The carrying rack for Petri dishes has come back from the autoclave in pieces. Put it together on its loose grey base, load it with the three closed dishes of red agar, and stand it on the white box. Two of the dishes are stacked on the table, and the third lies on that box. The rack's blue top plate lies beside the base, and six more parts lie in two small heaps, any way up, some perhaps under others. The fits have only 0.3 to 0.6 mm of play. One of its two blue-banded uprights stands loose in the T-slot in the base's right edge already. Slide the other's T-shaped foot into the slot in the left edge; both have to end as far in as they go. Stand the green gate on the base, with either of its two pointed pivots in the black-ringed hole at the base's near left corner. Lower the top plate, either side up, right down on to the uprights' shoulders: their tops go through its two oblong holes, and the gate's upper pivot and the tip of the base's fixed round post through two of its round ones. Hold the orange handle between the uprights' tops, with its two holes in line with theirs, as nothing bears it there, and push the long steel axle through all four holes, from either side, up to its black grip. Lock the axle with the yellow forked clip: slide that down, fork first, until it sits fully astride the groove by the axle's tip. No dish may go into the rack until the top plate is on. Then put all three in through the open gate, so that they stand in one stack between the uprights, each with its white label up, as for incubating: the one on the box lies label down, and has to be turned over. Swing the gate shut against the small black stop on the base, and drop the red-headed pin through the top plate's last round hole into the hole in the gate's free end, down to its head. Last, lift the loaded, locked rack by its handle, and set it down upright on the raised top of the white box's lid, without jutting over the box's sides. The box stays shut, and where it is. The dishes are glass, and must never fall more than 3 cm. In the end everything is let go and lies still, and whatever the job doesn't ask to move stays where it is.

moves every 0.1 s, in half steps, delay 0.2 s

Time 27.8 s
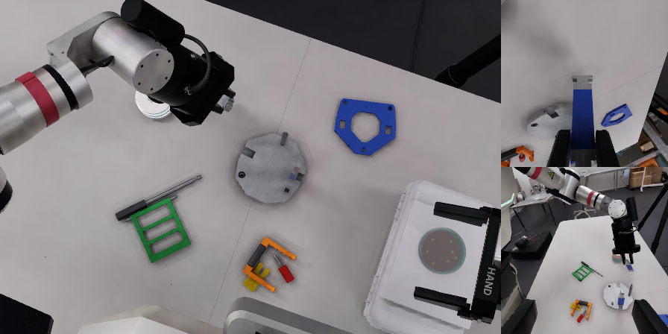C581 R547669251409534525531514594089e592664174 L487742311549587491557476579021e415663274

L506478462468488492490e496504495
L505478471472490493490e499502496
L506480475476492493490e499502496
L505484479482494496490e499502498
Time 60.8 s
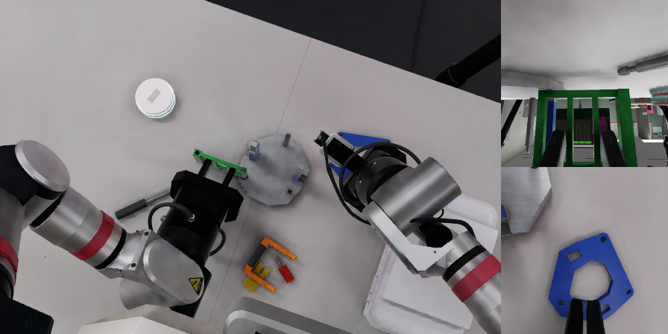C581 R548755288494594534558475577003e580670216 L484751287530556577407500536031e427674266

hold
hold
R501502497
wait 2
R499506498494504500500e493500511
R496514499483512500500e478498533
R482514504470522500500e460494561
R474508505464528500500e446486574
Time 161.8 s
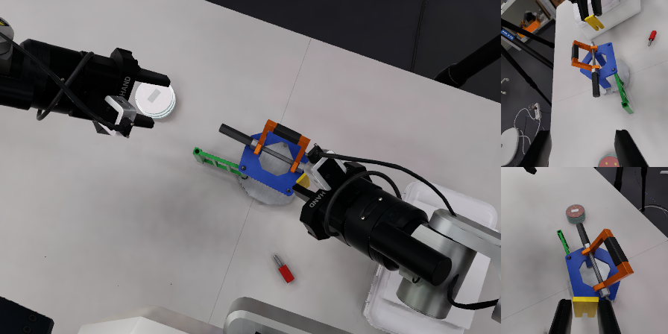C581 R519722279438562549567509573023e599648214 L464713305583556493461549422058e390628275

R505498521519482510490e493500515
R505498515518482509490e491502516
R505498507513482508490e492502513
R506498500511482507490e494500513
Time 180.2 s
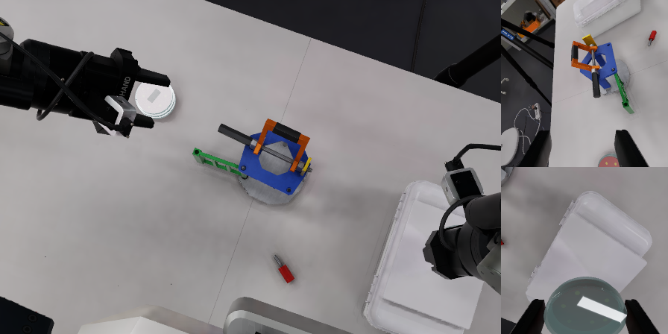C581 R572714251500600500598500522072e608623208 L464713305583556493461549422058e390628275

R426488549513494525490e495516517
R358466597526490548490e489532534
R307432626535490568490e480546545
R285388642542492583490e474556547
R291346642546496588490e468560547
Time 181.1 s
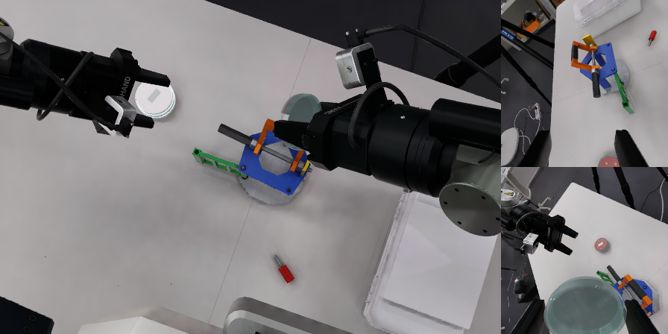C581 R507670296422547540562564545072e599639221 L464713305583556493461549422058e390628275

R491462518507504514490e493510505
R499494504
hold
hold
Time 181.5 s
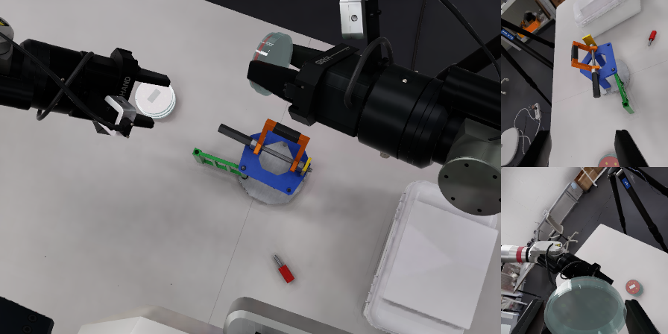C581 R503658302417531546553570548072e596643224 L464713305583556493461549422058e390627275

hold
L553440511502500480500e504494505
L656300521503506442500e514480514
L627334517502508453500e511482513
L619294496502514446500e514478514
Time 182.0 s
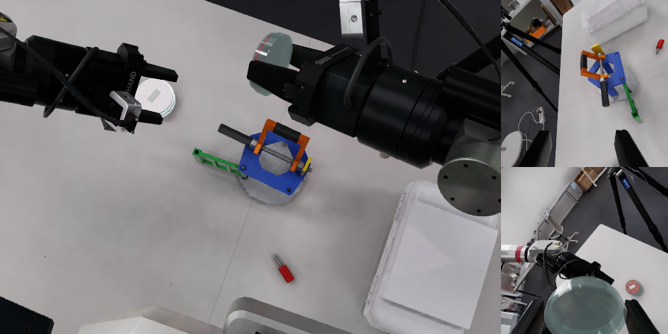C581 R503658302417531546553570548072e596643224 L478695307592539493470556422058e391626276

L607288479500516445500e510478511
L562366484503512467500e506486506
L509478495
L500500500
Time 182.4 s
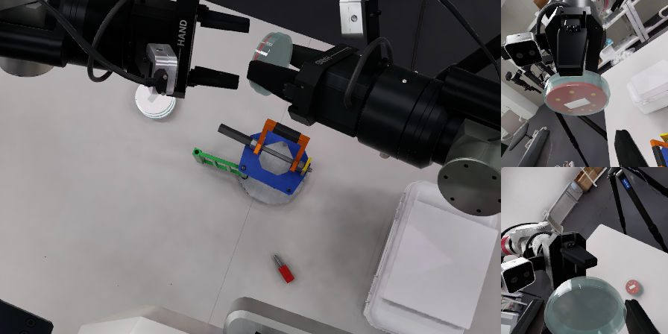C581 R503658302417531546553570548072e596643224 L497661305598509484482564425058e393623279

hold
hold
L498500501500500500530
L498500501500498500530
L500500500500500500518
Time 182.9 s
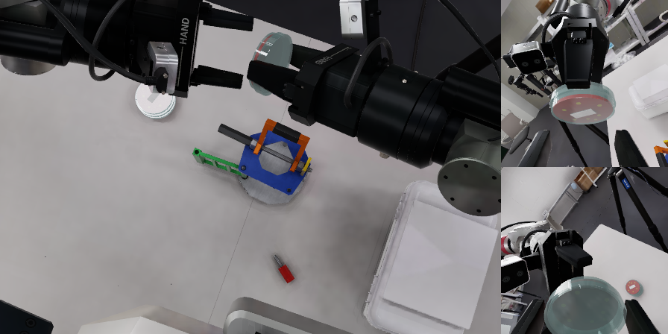C581 R503658302417531546553570548072e596643224 L497661305598509484482564425070e393622279

hold
hold
hold
hold
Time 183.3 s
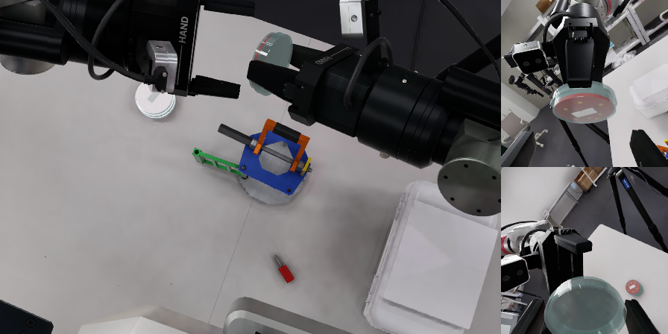C581 R503658302417531546553570548072e596643224 L497661306598509485482564425087e393622279

L503500497
L506498498
L508498497501498502500
L509498497
L508496497
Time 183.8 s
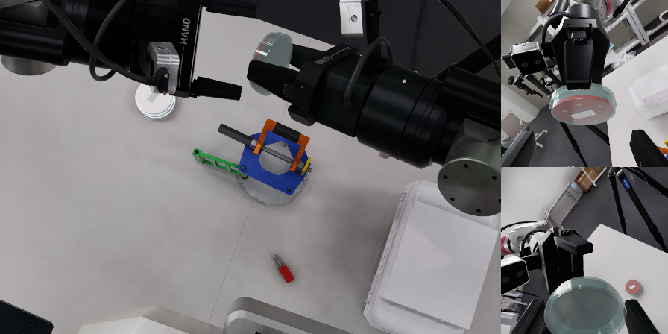C581 R503658302417531546553570548072e596643224 L498661305598510485482564425087e393622279

L506496500
L508496497
L509496497
L506496498
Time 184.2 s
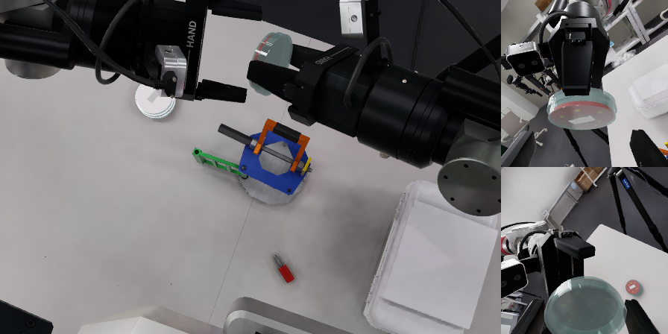C581 R503658302417531546553570548072e596643224 L499661304598510485482564425087e393622279

L506496500
L508494499
L508494497
L508494497
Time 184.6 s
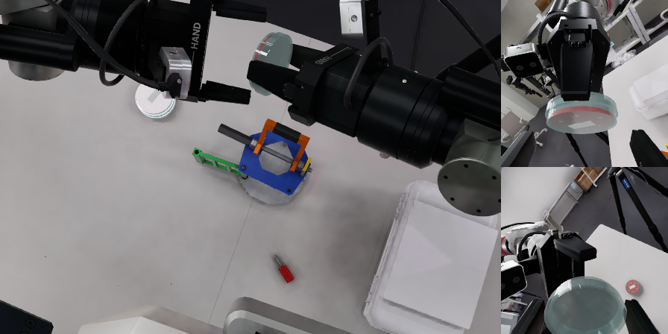C581 R503658302417531546553570548072e596643224 L500660304598510485482564425087e393622279

L508496497
L509494497
L509494497
L509494497
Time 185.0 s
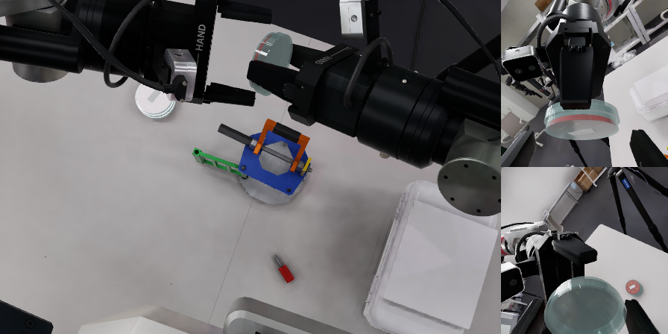C581 R503658302417531546553570548072e596643224 L502660303598510485482564425087e394622279

L508496497
L508494497
L508494497
L508494497
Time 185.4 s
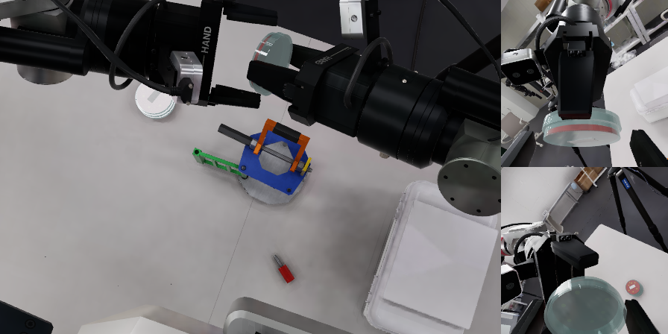C581 R503658302417531546553570548072e596643224 L503659302598510485482564425087e394623280

L506496498
L502496499
hold
hold
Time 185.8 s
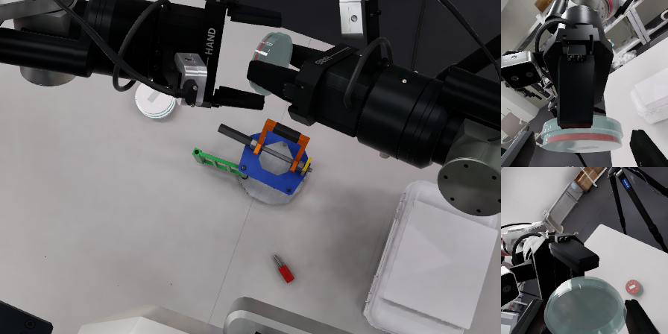C581 R503658302417531546553570548072e596643224 L504659302598510485482564425087e394622280

L501498502500500500468
L501498502500500500468
L500500500502500499481
L500500500502500499485
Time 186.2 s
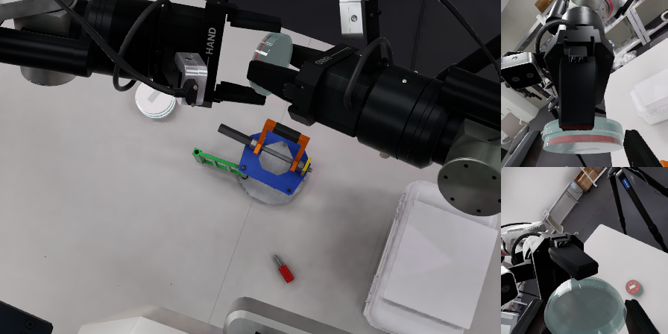C581 R503658302417531546553570548072e596643224 L504659302598510485482564425071e394622280

L500500500500500500485
L500500500500500500485
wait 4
R500500500498500501517
R500500500498500501517
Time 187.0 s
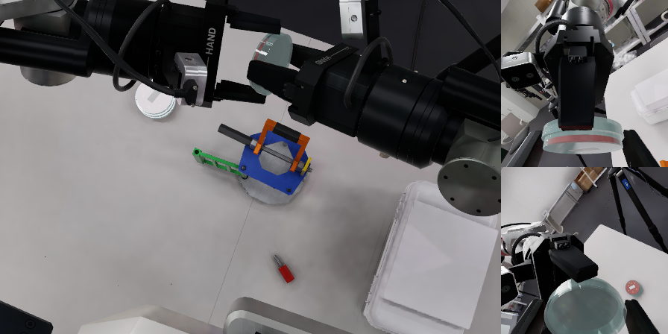C581 R503658302417531546553570548072e596643224 L504659302598510485482564425071e394622280

R500500500502500499512
hold
hold
hold
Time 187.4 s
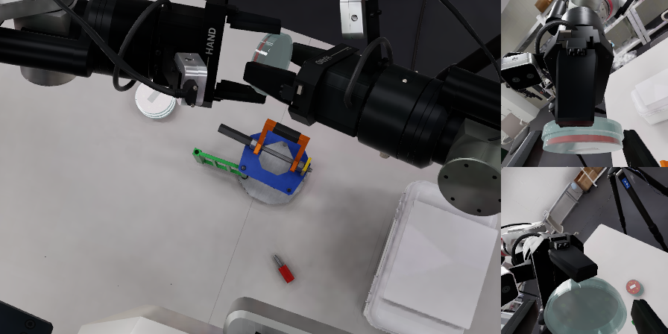C581 R503658302417531546553570548087e597643222 L504659302598510485482564425071e394622280

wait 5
R521494493e509498484
R565480473498500501500e531492449
R590468455e545482423
R570474458e534482435
R529490479e515492471
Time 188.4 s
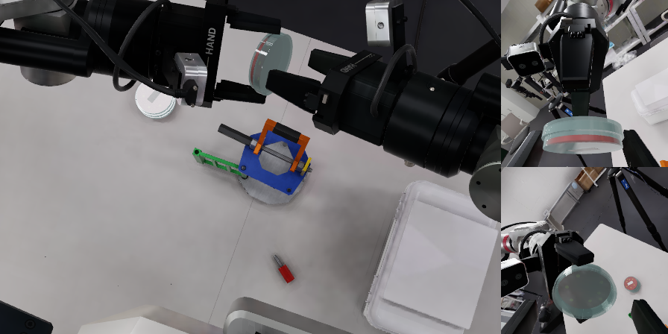C581 R514654297417531546552570548087e600642217 L504659302598510485482564425071e394622280

R504498494
hold
hold
hold
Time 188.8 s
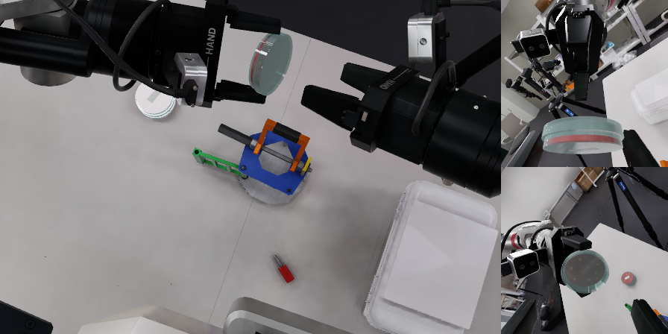C581 R518653294417531546552571548087e604640211 L504659302598510485482564425071e394623280

L501506504501498502490e500500500
L501524510506494506490e503504503
L504548518510492511490e508510504
L504572524514488516490e512516509
L502594531521486522490e514518510
L497612533523486530490e518522509
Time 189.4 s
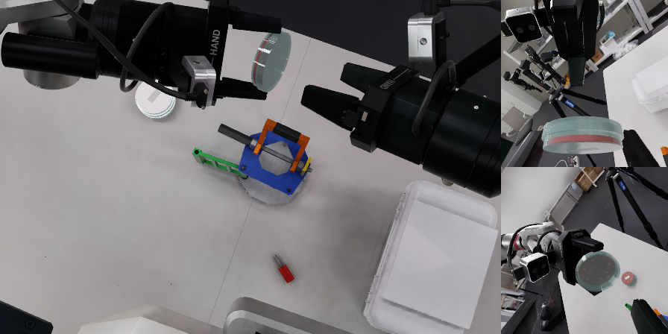C581 R518653294417531546552571548087e604640211 L505668306598518493482569429071e396625281

L488626532528486537490e519526510
L477638530532490542490e520526510
L464648525534494547490e525528510
L452648521536498553490e527530510
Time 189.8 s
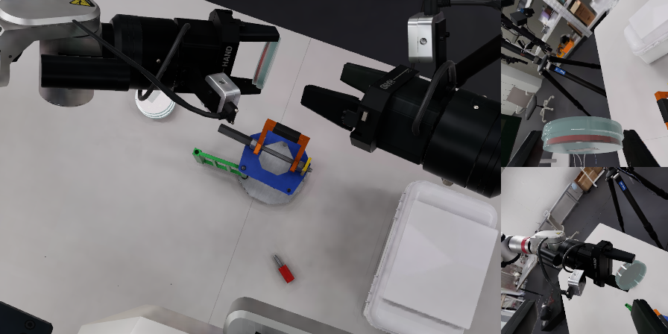C581 R517653294417531546552571548087e604640211 L502694314590543510469576443071e400629283

L440644515537502557490e527528510
L428636513538508561490e529530509
L420626507535512562490e530528506
L415610505531516563490e530528506
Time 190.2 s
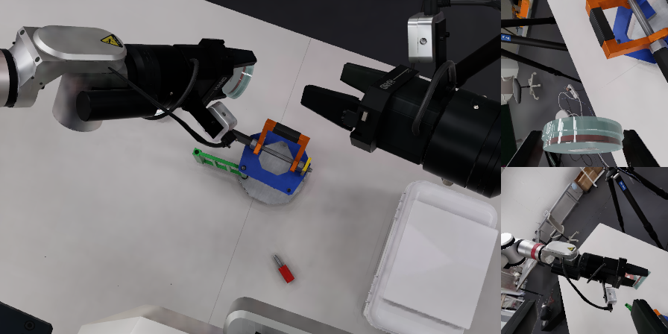C581 R517653294417531546552571548087e604640211 L488725318565572526437570466071e405636284

L414592503530520561490e527526505
L417574504527520558490e527524503
L418558503524522557490e527522503
L427542505520520550490e524518502
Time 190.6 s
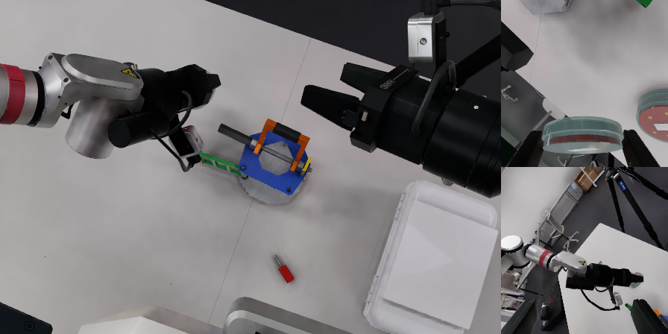C581 R517653294417531546552571548087e604640211 L470745320532587539408538489071e411641285

L440530504517518543490e520516502
L453520504515516535490e517512500
L466512501509514526490e513508500
L480506503505508515490e506504500
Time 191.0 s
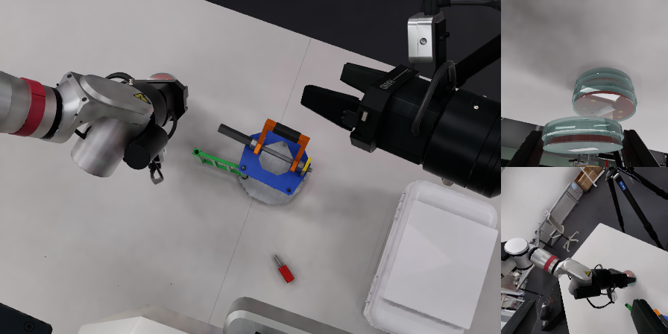C581 R517653294417531546552571548087e604640211 L456752321508587548400507505071e414644286

L494502502e503502501
hold
hold
hold
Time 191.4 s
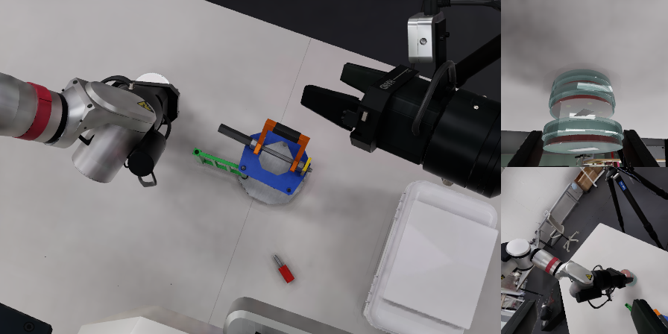C581 R517653294417531546552571548087e604640211 L454753321504587550400500508071e416645286

hold
L500502500
L500506500
L500508500
L499510498
L500510500
L502510499
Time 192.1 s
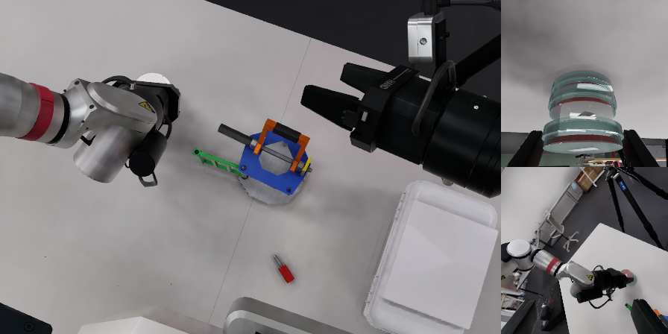C581 R517653294417531546552571548087e604640211 L454754322504587550400500509071e416646286

L501506497
L499506498
L499508498
L499508498
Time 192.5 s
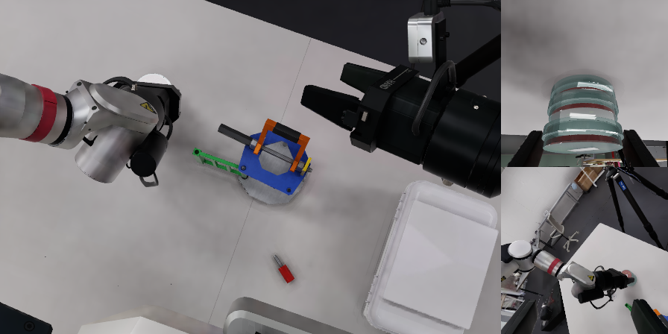C581 R517653294417531546552571548087e604640211 L454755322504587550400500509071e417647285

L501506497
L502506499
L502506499
hold
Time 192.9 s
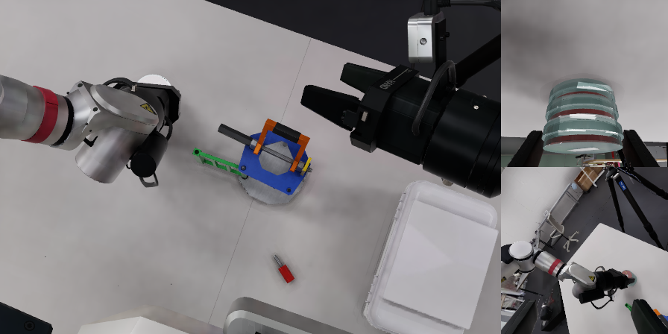C581 R517653294417531546552571548087e604640211 L454757322504587550400500509071e417648285

hold
L500500500
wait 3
L500500500500500500518
L500500500500500500518
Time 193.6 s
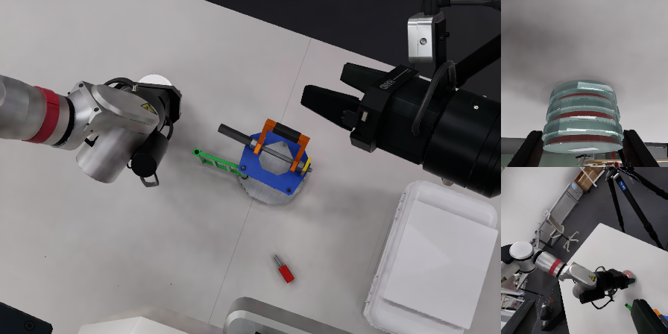C581 R517653294417531546552571548087e604640211 L454757322504587550400500509071e418648285

L500500500500500500513
hold
hold
hold
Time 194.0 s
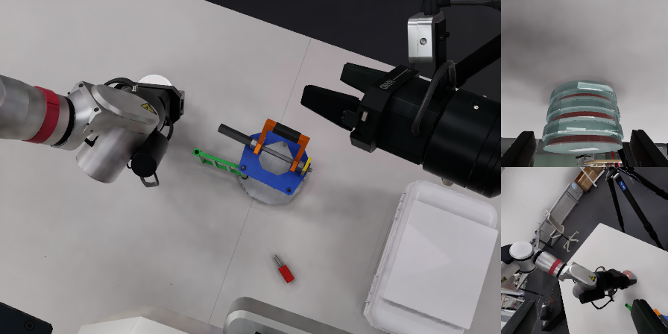C581 R517653294417531546552571548087e604640211 L454757322504587550400500509087e418648285

hold
L500502500
L500506500
L500508500
L502510499
L502510499
L502508499
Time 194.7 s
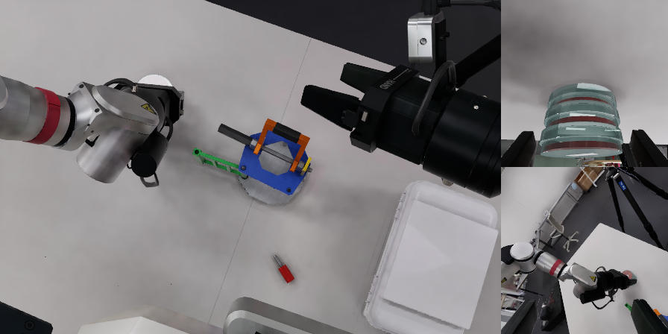C581 R517653294417531546552571548087e604640211 L454758322504587550400500509087e418649285

L500508500
L502508499
L502508499
L502508499
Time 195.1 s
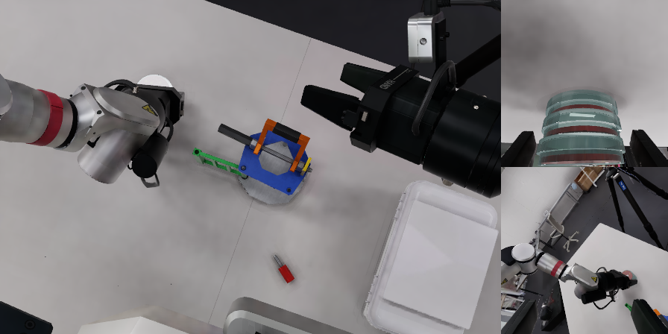C581 R517653294417531546552571548087e604640211 L454760322504587550400500509087e419651284

L502510499
L502510499
L502508499
L502508499
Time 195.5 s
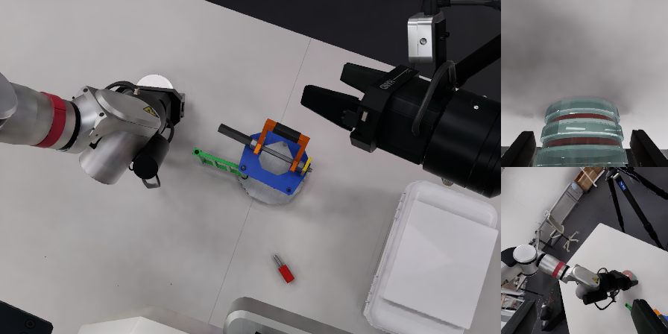C581 R517653294417531546552571548087e604640211 L454762322504587550400500509087e419652284

L502508499
L500508500
L500508500
L501508497
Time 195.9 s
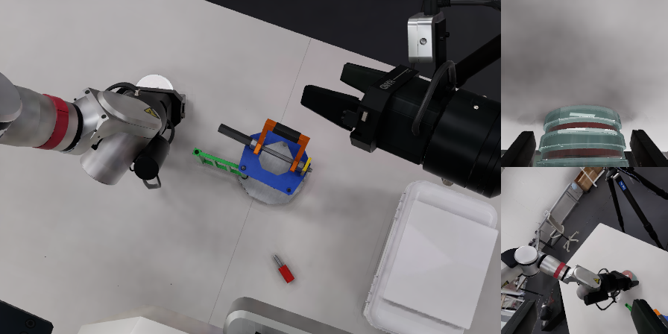C581 R517653294417531546552571548087e604640211 L454763322504587550400500509087e420653283

L501510497
L502506499
hold
hold
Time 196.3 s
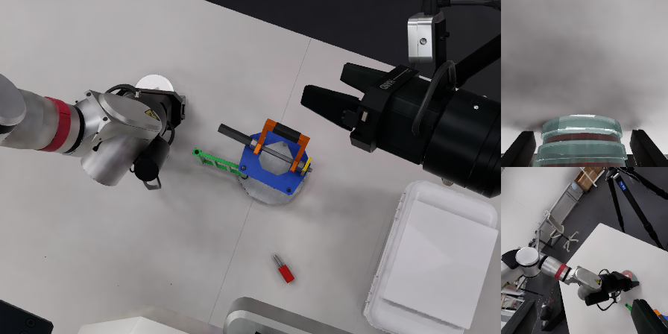C581 R517653294417531546552571548087e604640211 L453765322504587550400500509087e421654282

hold
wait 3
L500500500500500500468
L500500500500500500468
L500500500500500500480
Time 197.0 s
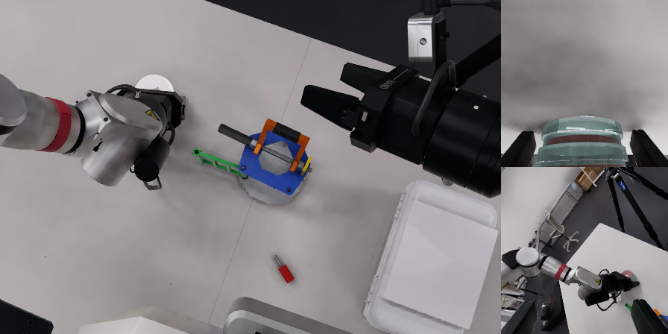C581 R517653294417531546552571548087e604640211 L454765322504587550400500509075e421655282

L500500500500500500485
L500500500500500500484
L500500500500500500484
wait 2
L500496500
L500492500
L499482503
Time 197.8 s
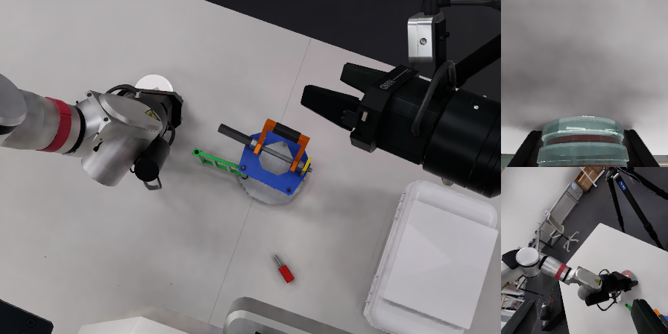C581 R517653294417531546552571548087e604640211 L454765321505587549400500509072e420654283

L495476504
L495472504
L494472502
L494482502
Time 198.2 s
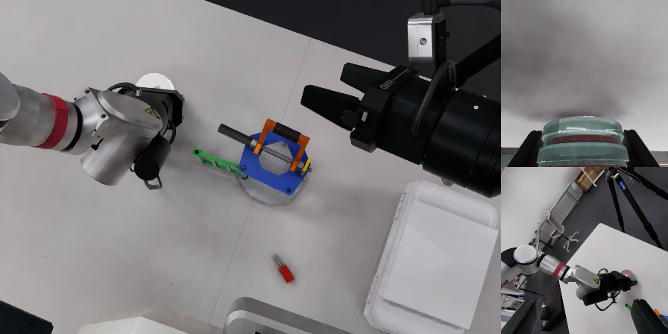C581 R517653294417531546552571548087e604640211 L454761321505587549400500509072e419652284

L494494502
L494500502
L496500501
L496500501
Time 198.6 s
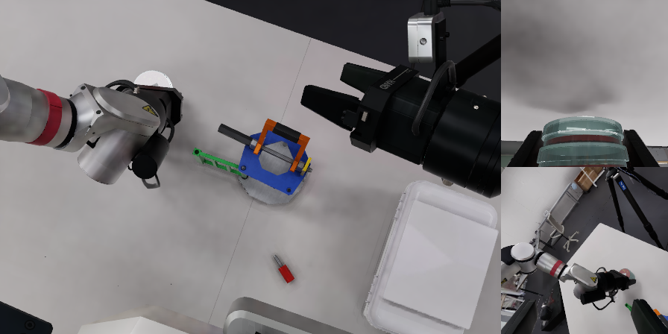C581 R517653294417531546552571548087e604640211 L454759322505587550400500509072e418650284

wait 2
L498498488500504500490
L498498477500510500490
L498502469500512500490
L496502470500512500490
L496500470500512500490
L496500472500510500490
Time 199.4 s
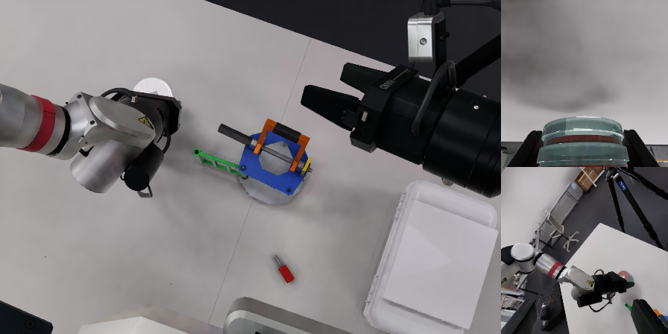C581 R517653294417531546552571548087e604640211 L454758316509587549402500517072e415649284

L499500479498506501490
L499500479498508501490
L498500475500512500490
L498502469500512500490
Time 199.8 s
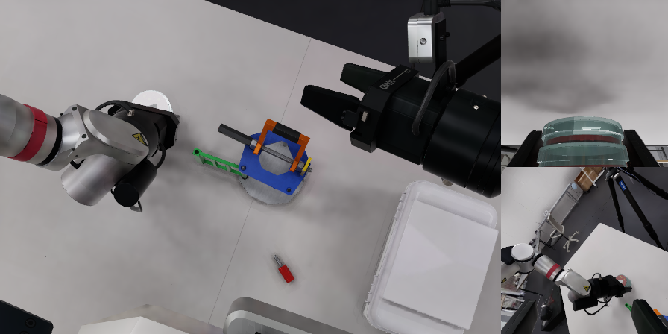C581 R517653294417531546552571548087e604640211 L454758312512587548403500524072e413649283

L498500469500510500490
L498500471500512500490
L496500470500512500490
L496500478500508500490
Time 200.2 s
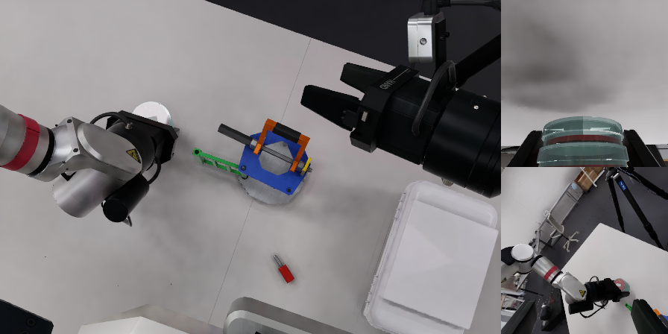C581 R517653294417531546552571548087e604640211 L454758306516587547405500533072e411649282

L501502478500506500490
L504500475500510500490
L506502468498512501490
L504500469498510501490
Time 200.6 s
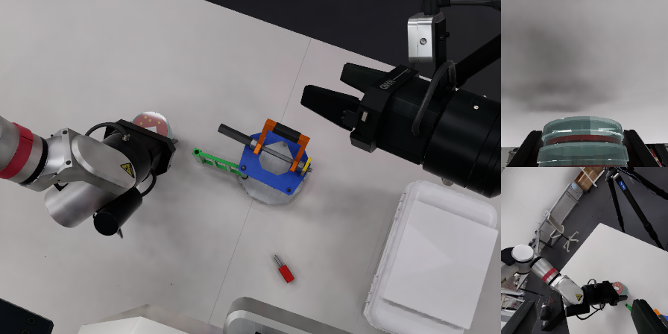C581 R517653294417531546552571548087e604640211 L454758301520586546408500539072e409650281

L504500469500510500490
L504500469500510500490
L502500470500510500490
L510500473500508500490
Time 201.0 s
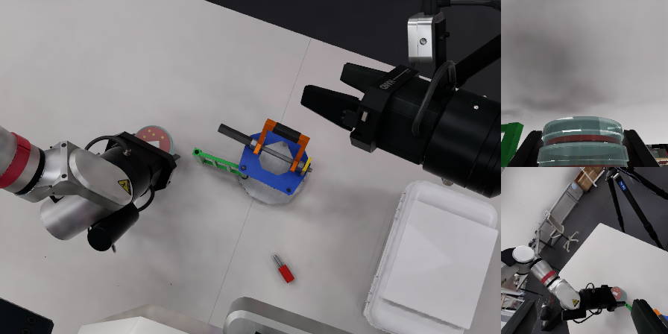C581 R517653294417531546552571548087e604640211 L455758295523587545411500546072e409650280

L515502476
L522502473499506498490
L522502471497506499490
L518502472498506501490
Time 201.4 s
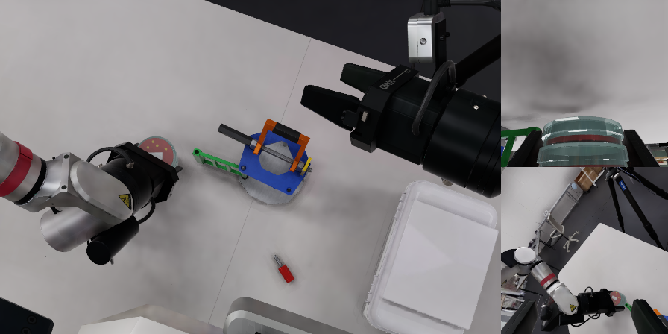C581 R517653294417531546552571548087e604640211 L458758290525586544413500550072e409652280

L522500473
L522500473500504500490
L519500476499506498490
L518502479
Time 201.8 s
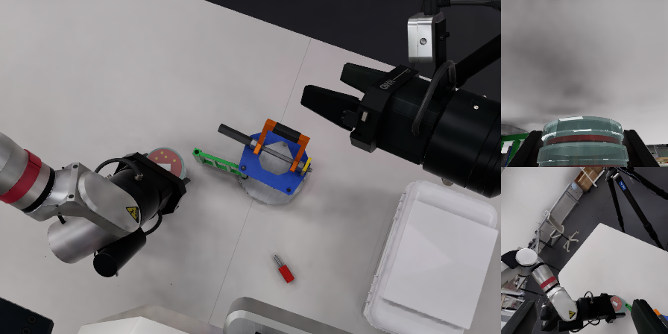C581 R517653294417531546552571548087e604640211 L461758286526587543415499552072e411654279

L523502481
L529502479
L529500481
L529500481
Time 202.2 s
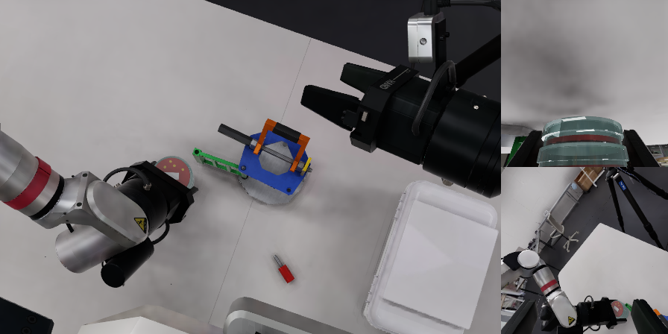C581 R517653294417531546552571548087e604640211 L465758282527587542416499554072e413656279

L529500481
L529500481
L526500484e529508505
L527500486500498500490e532508506
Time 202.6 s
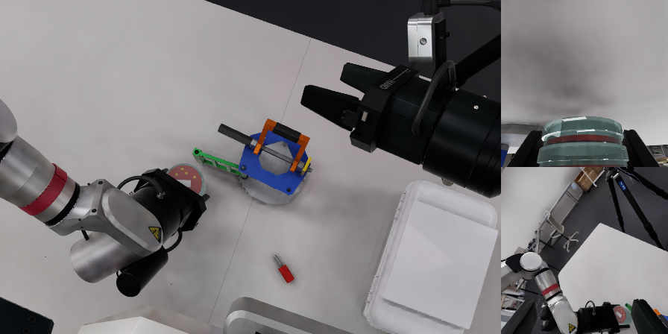C581 R517653294417531546552571548087e604640211 L470758279527587542416499554072e417658279

L530498489500498500490
L531500487499496498490
L532500489
L531500487
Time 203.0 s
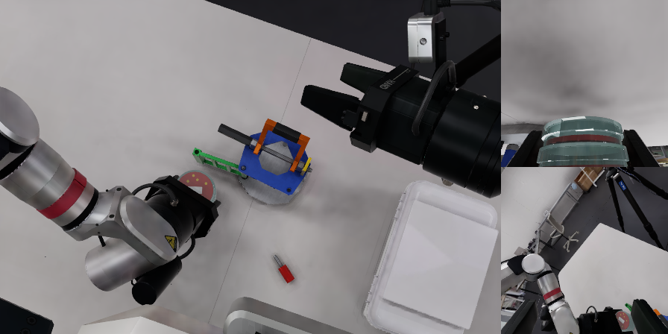C581 R517653294417531546552571548087e604640211 L475758277526587543415499552072e423660279

L529500487500498500490
L530500489500496500490e537506502
L528500490e536502504
L529500492
